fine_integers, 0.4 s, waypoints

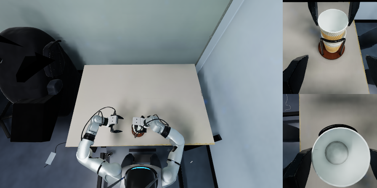R 285 39 144, -3 57 -82, 100 2 -2, 71. L 279 147 184, 2 -81 -58, -100 -4 2, 81. Camera 73 -2 1053, 45 3 -89, 6 -100 -1
28523,3943,14440,-18578,-18786,-5556,7112,27871,14689,18416,16850,-16114,8504,8081

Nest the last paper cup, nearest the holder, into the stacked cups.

28436,3973,12725,-18410,-18963,-5622,6922,27862,14686,18391,16849,-16111,8498,8150
